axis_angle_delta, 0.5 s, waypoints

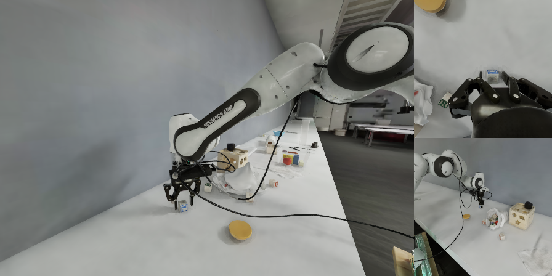R 664 244 25, -2 0 -100, 29 96 -1, 58. Camera 222 522 391, 73 -65 -19, -66 -75 2

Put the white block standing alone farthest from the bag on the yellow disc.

position: 0.5 0.0 -0.1; rotation: 0.15 -0.75 0.64 1.7; gripper: 5.8
